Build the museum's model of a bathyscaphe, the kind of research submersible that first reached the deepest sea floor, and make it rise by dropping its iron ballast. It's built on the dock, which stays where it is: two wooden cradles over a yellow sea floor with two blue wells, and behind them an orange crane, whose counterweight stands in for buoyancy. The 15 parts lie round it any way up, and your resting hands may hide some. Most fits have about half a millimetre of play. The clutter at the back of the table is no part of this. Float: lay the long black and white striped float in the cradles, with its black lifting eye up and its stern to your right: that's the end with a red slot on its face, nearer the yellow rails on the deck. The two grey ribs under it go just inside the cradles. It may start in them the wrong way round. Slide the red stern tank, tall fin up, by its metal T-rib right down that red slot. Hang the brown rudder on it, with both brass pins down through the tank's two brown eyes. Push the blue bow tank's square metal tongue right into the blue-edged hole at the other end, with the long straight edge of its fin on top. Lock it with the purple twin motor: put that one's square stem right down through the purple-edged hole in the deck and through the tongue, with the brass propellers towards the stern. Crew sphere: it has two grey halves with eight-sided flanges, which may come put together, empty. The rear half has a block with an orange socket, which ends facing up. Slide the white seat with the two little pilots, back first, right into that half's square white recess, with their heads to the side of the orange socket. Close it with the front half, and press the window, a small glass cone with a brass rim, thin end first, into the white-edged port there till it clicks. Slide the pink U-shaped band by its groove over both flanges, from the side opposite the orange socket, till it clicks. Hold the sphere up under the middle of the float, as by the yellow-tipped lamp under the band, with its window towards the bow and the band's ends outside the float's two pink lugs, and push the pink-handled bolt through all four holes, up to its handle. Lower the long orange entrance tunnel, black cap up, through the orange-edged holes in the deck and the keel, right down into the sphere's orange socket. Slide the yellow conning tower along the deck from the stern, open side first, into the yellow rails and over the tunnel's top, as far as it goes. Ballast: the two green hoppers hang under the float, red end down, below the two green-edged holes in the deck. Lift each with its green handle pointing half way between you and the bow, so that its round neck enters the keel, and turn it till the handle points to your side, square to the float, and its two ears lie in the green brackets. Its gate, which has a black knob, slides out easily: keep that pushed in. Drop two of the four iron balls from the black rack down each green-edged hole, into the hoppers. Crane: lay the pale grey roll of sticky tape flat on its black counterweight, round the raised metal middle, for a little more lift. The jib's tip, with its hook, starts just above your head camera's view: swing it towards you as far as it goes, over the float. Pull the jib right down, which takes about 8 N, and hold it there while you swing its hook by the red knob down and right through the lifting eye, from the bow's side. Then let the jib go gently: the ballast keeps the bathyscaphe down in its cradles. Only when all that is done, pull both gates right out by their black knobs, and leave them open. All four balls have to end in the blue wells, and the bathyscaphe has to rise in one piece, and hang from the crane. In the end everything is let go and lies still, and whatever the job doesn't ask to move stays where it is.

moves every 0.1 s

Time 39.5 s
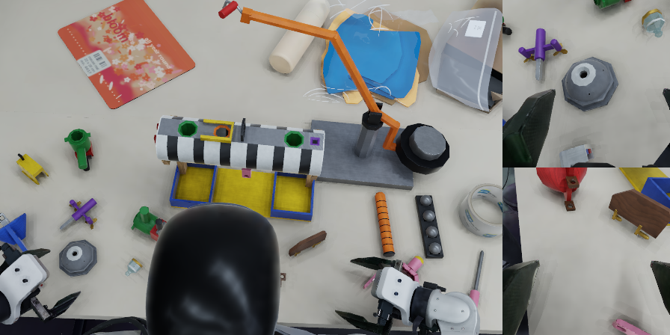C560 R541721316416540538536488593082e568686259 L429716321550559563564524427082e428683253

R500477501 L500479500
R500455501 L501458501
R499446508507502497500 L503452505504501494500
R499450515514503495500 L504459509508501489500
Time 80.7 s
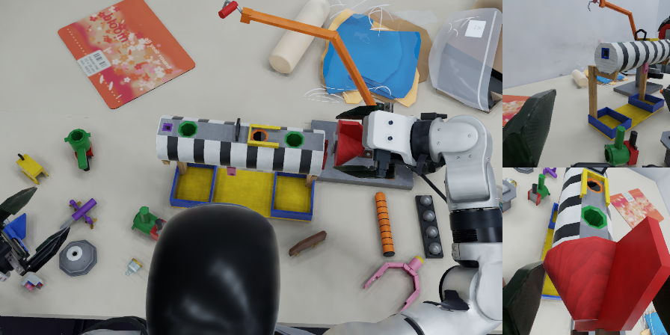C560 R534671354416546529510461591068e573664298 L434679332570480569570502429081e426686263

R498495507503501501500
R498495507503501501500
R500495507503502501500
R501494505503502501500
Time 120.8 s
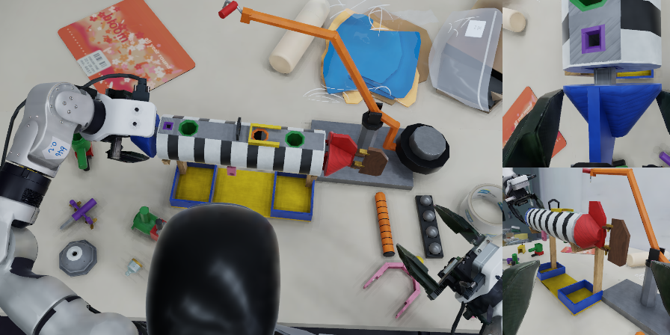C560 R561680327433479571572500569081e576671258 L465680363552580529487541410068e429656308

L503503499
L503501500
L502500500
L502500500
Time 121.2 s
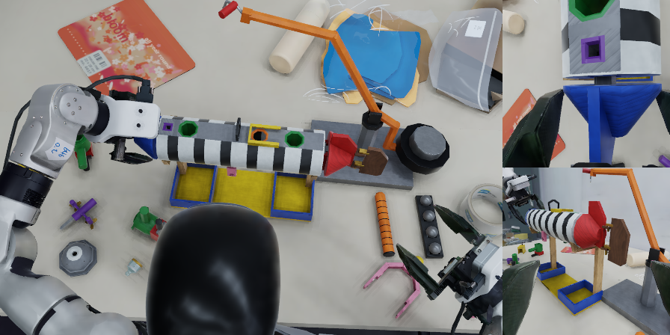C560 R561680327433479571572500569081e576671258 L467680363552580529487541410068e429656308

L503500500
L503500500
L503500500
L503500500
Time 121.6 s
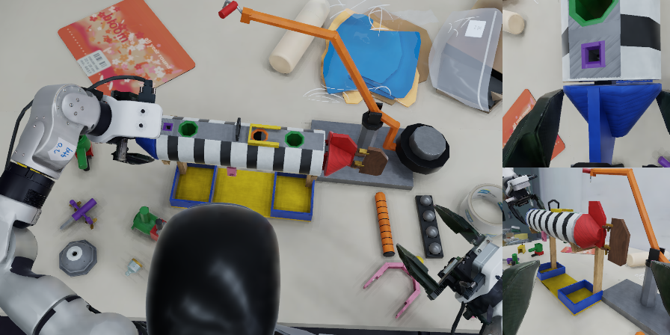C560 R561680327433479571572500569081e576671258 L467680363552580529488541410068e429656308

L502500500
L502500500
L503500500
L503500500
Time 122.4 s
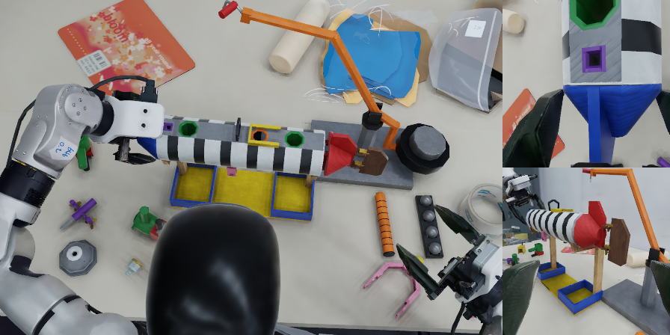C560 R561680327433479571572500569081e576671258 L468680363551580530488541410068e429654308

L502500500
L502500500
L502501500
L502501500
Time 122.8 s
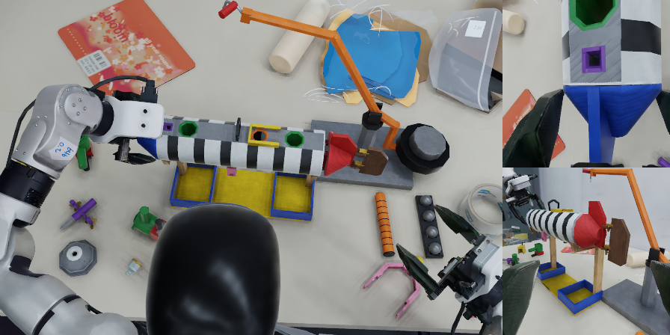C560 R561680327433479571572500569081e576671258 L468680363552580530488541410068e429654308

L502500500
L500500500
hold
hold
hold
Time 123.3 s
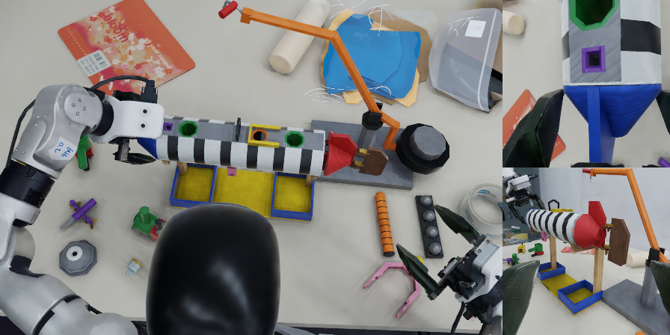C560 R561680327433479571572500569081e576671258 L468680363552580530487541410068e429654308

L500500500500500500514
L500500500500500500514
L497501501500498501508
L496501501
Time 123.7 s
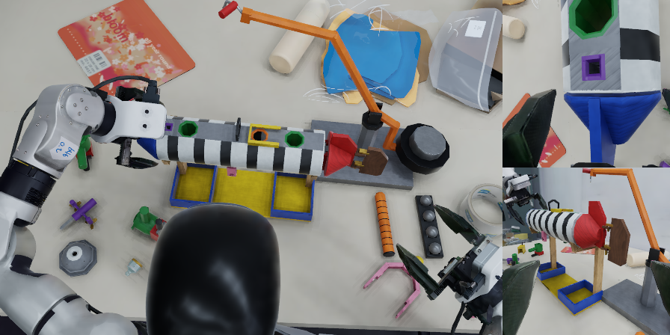C560 R561680327433479571572500569081e576671258 L469680363553580529487541410081e429654308

L496500501
L497500500
L497500500
hold
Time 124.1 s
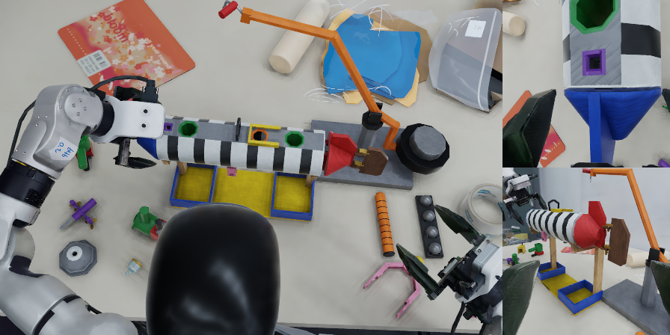C560 R561680327433479571572500569081e576671258 L468680363552580530488542410081e429654308

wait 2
L497500500
L494500501
L493500501
L494501501
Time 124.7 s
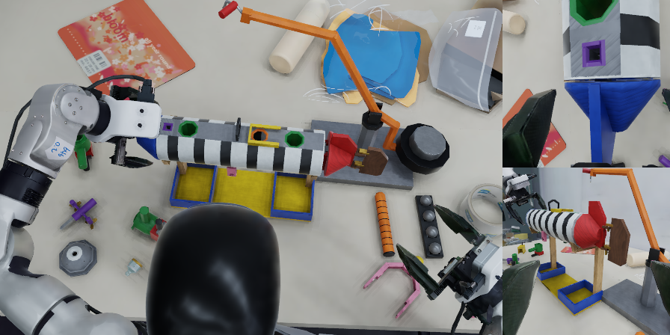C560 R561680327433479571572500569081e576671258 L467680363552580530487542410081e429654308

L497501500
L498502500
L499502500
hold
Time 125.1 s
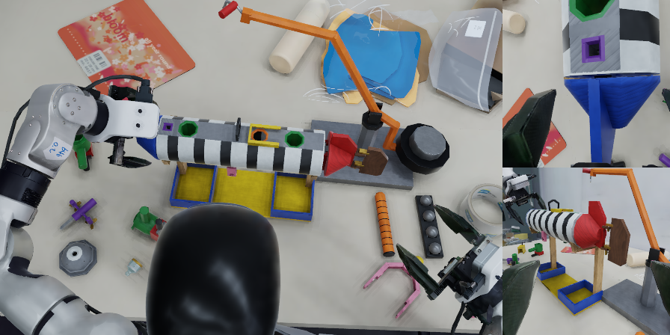C560 R561680327433479571572500569081e576671258 L466680363552580530487542410081e429654308

hold
hold
hold
hold
L500500500500500500495
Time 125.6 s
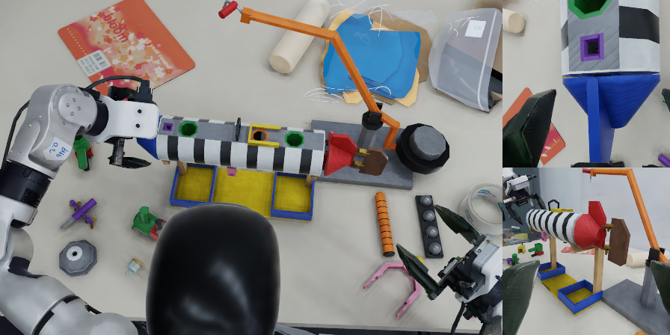C560 R561680327433479571572500569081e576671258 L466680363552580530487541410080e429654308

L500500500500500500495
L499500500500500500490
L500500500500500500490
L500500500500500500490
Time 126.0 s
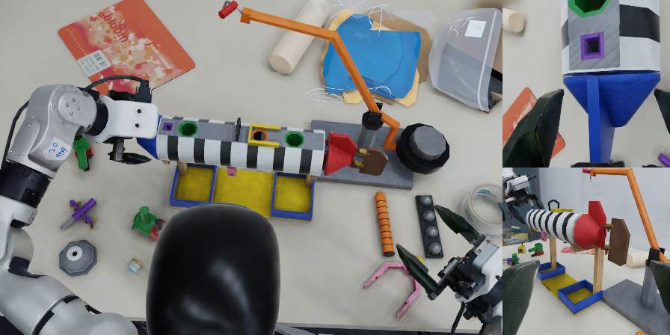C560 R561680327433479571572500569081e576671258 L466680363552580530488542410068e429654308

L500500500500500500490
L500500500500500500490
L500500500500500500490
L500500500500501500495
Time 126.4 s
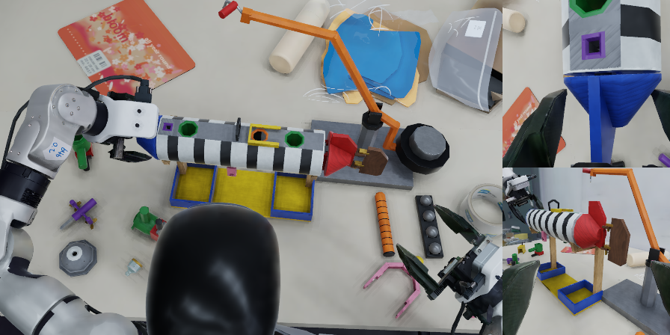C560 R561680327433479571572500569081e576671258 L466680363552580530488542410063e429654308

L500500500500500500495
L500500500500500500495
L501500500500500500505
hold
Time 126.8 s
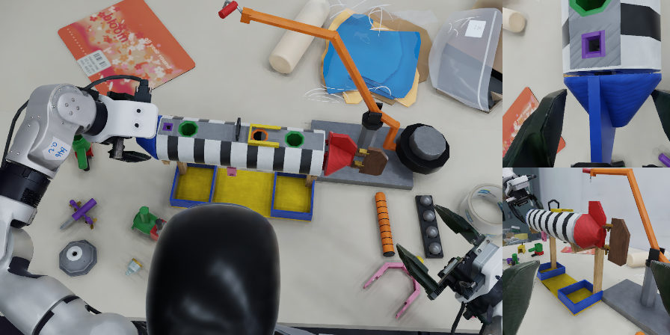C560 R561680327433479571572500569081e576671258 L466680363552580530488542410063e429654308

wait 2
L500500500500501501500
hold
L500500500
hold
L501500500
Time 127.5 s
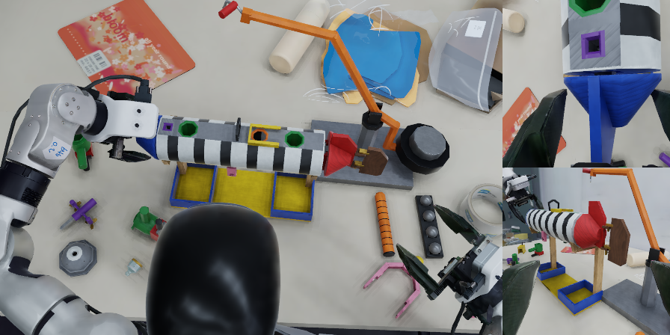C560 R561680327433479571572500569081e576671258 L466680363552580530487542410063e429654308

hold
L502500500
L502500500
L502500500
L502500500
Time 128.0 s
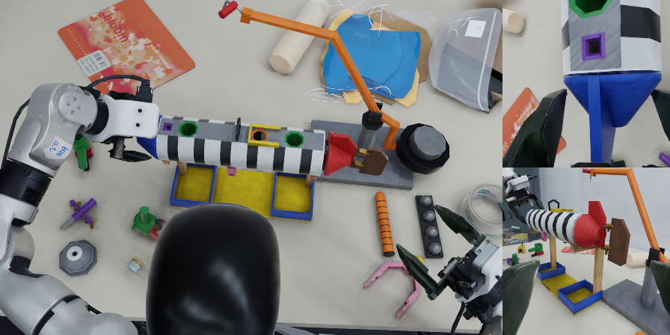C560 R561680327433479571572500569081e576671258 L466680363552580529487541410063e429654308

L502500500
L502500500
L502500500
hold
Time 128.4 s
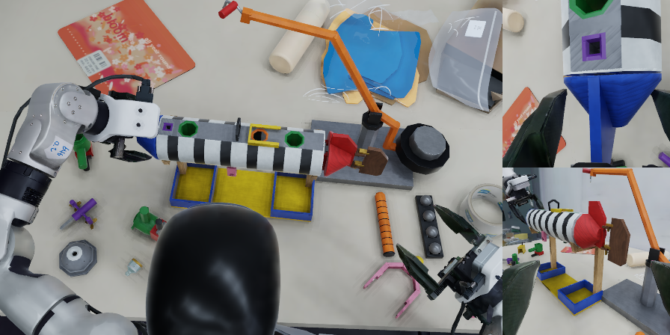C560 R561680327433479571572500569081e576671258 L466680363551581529487541410063e429654308

hold
hold
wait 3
L502500500500501500514
L502500500500501500513
